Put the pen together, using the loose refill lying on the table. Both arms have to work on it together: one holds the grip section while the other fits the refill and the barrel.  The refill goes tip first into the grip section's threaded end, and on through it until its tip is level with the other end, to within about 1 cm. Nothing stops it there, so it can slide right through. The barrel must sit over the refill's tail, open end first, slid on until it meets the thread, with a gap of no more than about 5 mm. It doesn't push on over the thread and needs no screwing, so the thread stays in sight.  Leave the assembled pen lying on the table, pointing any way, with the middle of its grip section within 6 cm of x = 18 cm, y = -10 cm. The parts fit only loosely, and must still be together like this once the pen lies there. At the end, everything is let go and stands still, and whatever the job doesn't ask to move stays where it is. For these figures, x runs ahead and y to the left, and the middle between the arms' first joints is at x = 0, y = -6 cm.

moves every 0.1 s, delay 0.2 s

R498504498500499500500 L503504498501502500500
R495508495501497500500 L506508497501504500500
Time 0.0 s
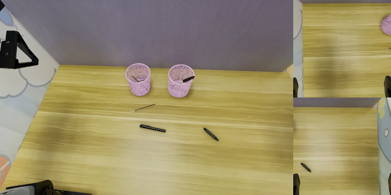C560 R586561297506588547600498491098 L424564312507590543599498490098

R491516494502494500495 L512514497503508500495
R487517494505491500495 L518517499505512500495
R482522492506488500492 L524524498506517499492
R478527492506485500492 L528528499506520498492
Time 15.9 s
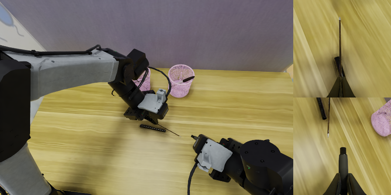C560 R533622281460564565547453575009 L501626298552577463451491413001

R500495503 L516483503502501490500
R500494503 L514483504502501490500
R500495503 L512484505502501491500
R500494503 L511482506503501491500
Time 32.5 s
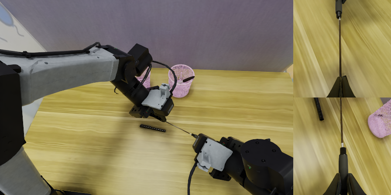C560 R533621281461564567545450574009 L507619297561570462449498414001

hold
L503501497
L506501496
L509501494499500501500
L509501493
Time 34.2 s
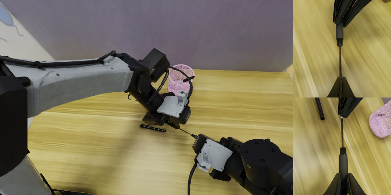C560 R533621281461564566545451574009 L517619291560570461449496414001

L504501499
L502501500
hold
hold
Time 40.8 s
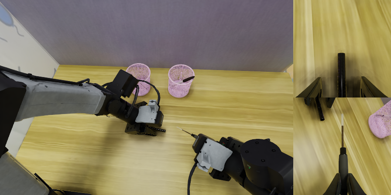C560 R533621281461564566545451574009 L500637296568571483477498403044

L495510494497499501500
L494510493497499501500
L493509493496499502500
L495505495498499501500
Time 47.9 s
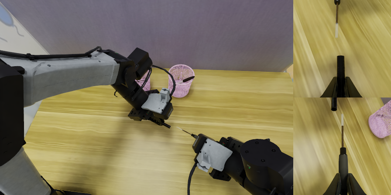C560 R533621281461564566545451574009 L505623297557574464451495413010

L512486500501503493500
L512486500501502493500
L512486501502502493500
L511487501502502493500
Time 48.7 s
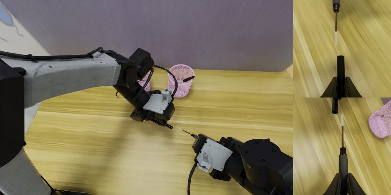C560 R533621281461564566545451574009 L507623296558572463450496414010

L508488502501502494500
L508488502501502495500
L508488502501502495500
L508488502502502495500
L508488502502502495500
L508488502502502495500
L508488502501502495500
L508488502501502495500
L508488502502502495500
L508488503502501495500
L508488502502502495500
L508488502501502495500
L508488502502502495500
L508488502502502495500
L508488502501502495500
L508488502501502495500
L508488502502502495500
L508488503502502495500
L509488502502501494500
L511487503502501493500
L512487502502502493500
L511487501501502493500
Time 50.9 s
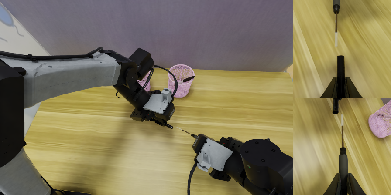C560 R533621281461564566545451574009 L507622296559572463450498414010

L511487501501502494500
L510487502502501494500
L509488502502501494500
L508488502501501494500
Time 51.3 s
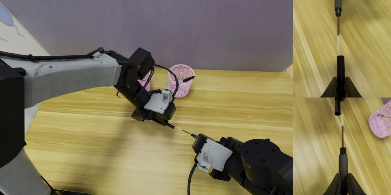C560 R533621281461564566545451574009 L508622296560571463449498414010

L507488500501502495500
L507488500501502495500
L507488501501502495500
L507488501501502495500
L507488501501502495500
L507488501501502495500
L507488501501501495500
L507489502501501495500
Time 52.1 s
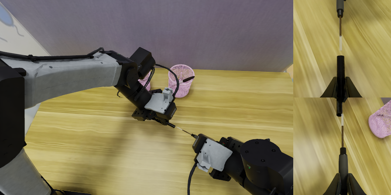C560 R533621281461564566545451574009 L508622296560571464449499414010

L506489501501501496500
L506489501501501496500
L506490502502501496500
L506490502502501496500
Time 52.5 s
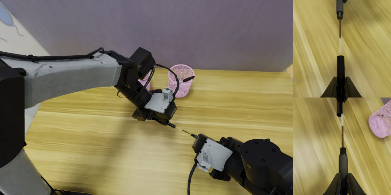C560 R533621281461564566545451574009 L509622296561570463449499414010

L506490501501501496500
L506490501501501496500
L506490501502501496500
L506490502502501496500
L506490502502501496500
L506490502502501496500
L506490502501501496500
L506489501501501496500
L506490501501501496500
L506490502501501496500
L506490502502501496500
L506490502502501497500
L505491502502501497500
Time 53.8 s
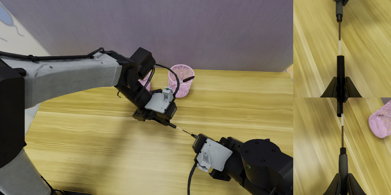C560 R533621281461564566545451574009 L509621296562569462449499414010

L505491503502501497500
L505491503502501497500
L505491503502501497500
L505490503502501497500
L505491503502501497500
L504491503501500497500
L504492502
L504492502
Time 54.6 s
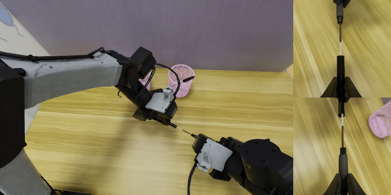C560 R533621281461564566545451574009 L509621296562569462449499414010

L503493502
L503493502
L503493503
L503493503
L503493502
L503493502
L503493502
L503493503
L503493502
L503493502
L503493502
L503493502
L503493502
L504493501
L503494501
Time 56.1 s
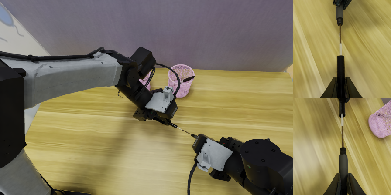C560 R533621281461564566545451574009 L510620295562568462449499414010

L502495501
L501497501
L501497501
L501497501
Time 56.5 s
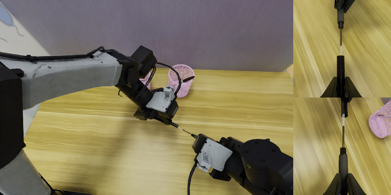C560 R533621281461564567545450574009 L511619296563568463449500414010

L501497501
L501497501
L501497501
L501497501
L501497501
L501498501
L501498501
L501498501
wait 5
L503500499
L505501498501501500500
L507502496501501501500
L507503495502501502500
L507503495
L507503496
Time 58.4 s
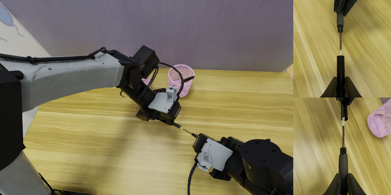C560 R534621282461563567546450574009 L513619294563568463447502415010

L506503496
L506503496
L506503496
L506503496
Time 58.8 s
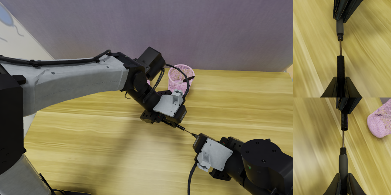C560 R534621282461563567546450574009 L516619293562569463447503415010

L503503497
L503503497
L504503497
L503502497
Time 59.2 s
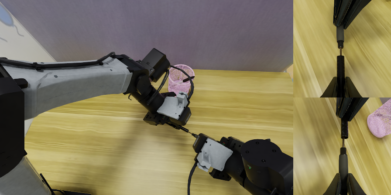C560 R534621282461563567546450574009 L518619292562569463447503415010

L504503497500499502500
L505503497
L504503497
L501502499
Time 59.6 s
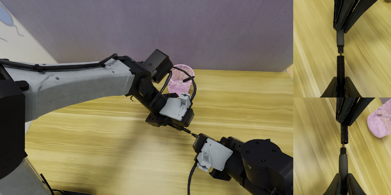C560 R534620282461563567546450574009 L519619291562569463447503415010

L499502500
L499502500
L500502500
L500502500
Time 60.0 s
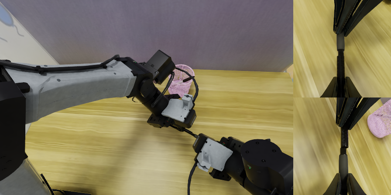C560 R534621282461564567545450574009 L520619290562570464448502415010

L499502500
L499502500
L499502500
L499502500
L500502500
L500502500
L499502500
L499502500
L499502500500500501514
L500502500
L500501501500500501511
R502499501 L499502501
R502499502 L498502501500500501505
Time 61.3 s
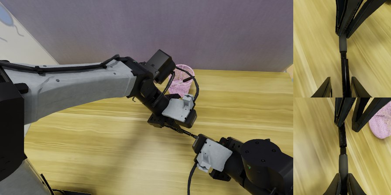C560 R533621281460564566545451575009 L521618290562570464447503415025

R502499502 L498501501
R502499501 L496493503501500500500
R501499501 L494485505502500499500
R501500501500501500500 L488483508
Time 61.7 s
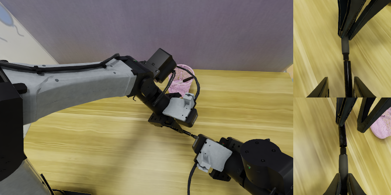C560 R533621281460564566545451575009 L521617291563569465447504415029

R501502501 L484484509
R498503501496501502500 L477491515
R495504502493501504500 L472495518
R490506502489502508500 L469498520
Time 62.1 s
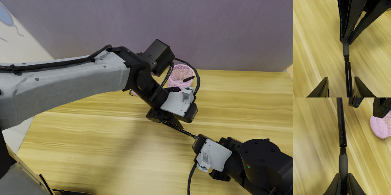C560 R533621281460565565544452575009 L519611292563569466447506415029

R486504503488502511500 L468499520500501500500
R484503503486502513500 L469501519500502500500
R483502504486502514500 L471504518500502501500
R481501505485502514500 L477508514
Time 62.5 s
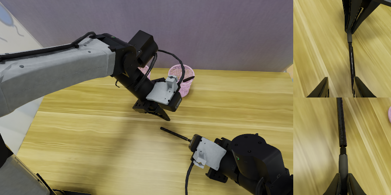C560 R531629279457573553546467582009 L509608298563570466449504414029

R480501505485502514500 L481512511498502501500
R480501505486502514500 L487514506497502502500
R481501505487501513500 L491516504496501502500
R485500505491501510500 L493517500495501502500
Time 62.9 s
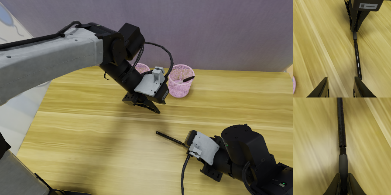C560 R527634278450578539549488586009 L504606302563570467448508415029

R487499506494501508500 L492517498494500503500
R491499506497502506500 L492518498494500503500
R495501506498502504500 L492518498494500503500
R498503505499502502500 L492518498494500503500
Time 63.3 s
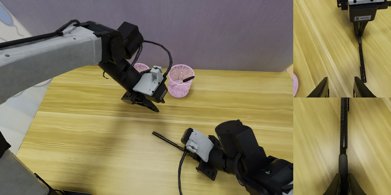C560 R524637277445578531549500587009 L504605302563570467447509416029

R500506503 L492518498494500503500
R501506501 L492518498493499503500
R503507499498503499500 L492518498493499504500
R504508498498503498500 L492518498493499504500
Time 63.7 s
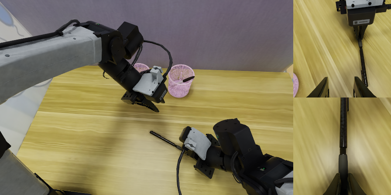C560 R522638278442576531549501587009 L504605302563570467446509416029

R504508498498503498500 L492518498493499504500
R505508497498503498500 L492518498493499504500
R505506499499503498500 L492518498493499504500
R504503500 L493516499495499503500
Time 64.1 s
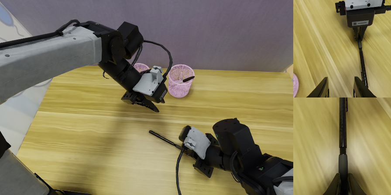C560 R521638279442575532550502587009 L504606302563570467446509416029

R503501502500502499500 L495512499496500502500
R503501502 L496507497
R503501502 L497506497
R502501501 L498505498
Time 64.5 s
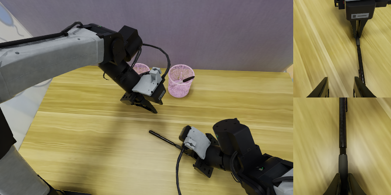C560 R521638279442575532550502587009 L502608302562570465447504415029

R502501501 L498505498
R502501501 L498505498
R503501502 L498504498
R503501501 L498504498
R502501501 L498504498
R502501501 L498503498
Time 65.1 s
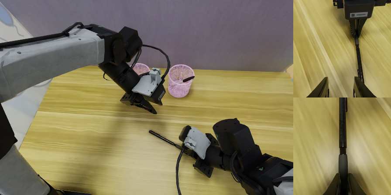C560 R521638279442575532550502587009 L502609302562570464447504415029

R502501501 L499503498
R503501501 L499503498
R503501502 L499503498
R502501501 L499503498
R502501501 L499503498
R502501501 L499503498
R502501501 L499503498
R502501501 L499502498
R503501501 L499502499
R502501501
R502501501 L499501499
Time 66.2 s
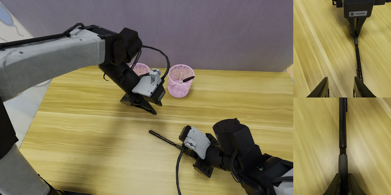C560 R521638279442575532550502587009 L502610302561570464447503415029

R502501501
R502501501
R502501501
R502501501
R502501501
R502501501
R502500501500501499514
R502500501500501499506
R501499501501501499511
R500498502501501500507
R500497502501500500510
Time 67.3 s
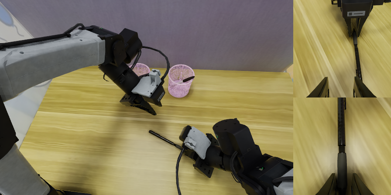C560 R522638279443576532551502586019 L502610302561570464447502415029

R499495503501500501505
R498490504502500501500
R497485506503500502500
R498479506504500502500
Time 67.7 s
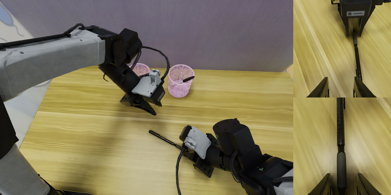C560 R522638278443576532551502586029 L502610302561570464447502415029

R498474507504500502500
R500467508506500503500
R502462508506500503500
R507459505507499503500
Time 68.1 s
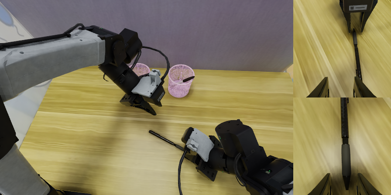C560 R524635276445578530552503585029 L502610302561570464447502415029

R510456503507498504500
R509456502508497504500
R506457501508495505500
R502464502508494505500
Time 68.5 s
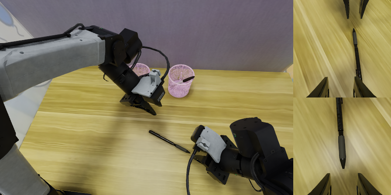C560 R530628274447579532555504583029 L502610302561570464447502415029

R499470503508494504500
R496477504507494504500
R495480505506495504500
R494485504504496503500
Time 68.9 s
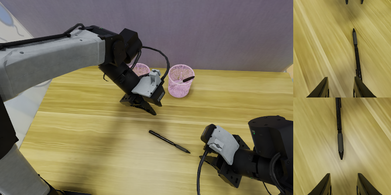C560 R533622273446578533555502584029 L502610302561570464447502415029

R494489503503496503500
R495491503503497502500
R495491502503497502500
R495491502503497502500
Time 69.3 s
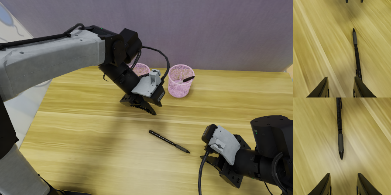C560 R533621273446577533554502584029 L502610302561570464447502415029

R495491503503497502500
R496491503503497502500
R496491503503497502500
R495491503503497502500
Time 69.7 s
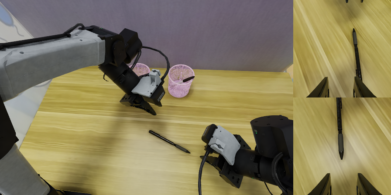C560 R533621273446577533554502584029 L502610302561570464447502415029

R495491502503497502500
R495491503503497502500
R496491503503497502500
R496491503503497502500
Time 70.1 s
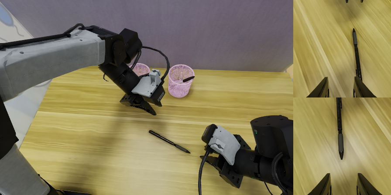C560 R533621273446577533554502584029 L502610302561570464447502415029

R495491503503497502500
R495491502503497502500
R495491503503497502500
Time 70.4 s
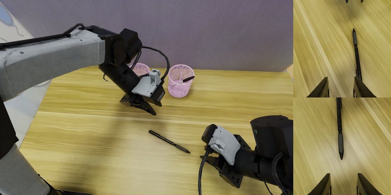C560 R533621273446577533554502584029 L502610302561570464447502415029

R496491503503497502500
R496491503503497502500
R495491503503497502500
R495491502503497502500
R495491503503497502500
R496491503503497502500
R496491503503497502500
R495491503503497502500
R495491502503497502500
R495491503503497502500
done
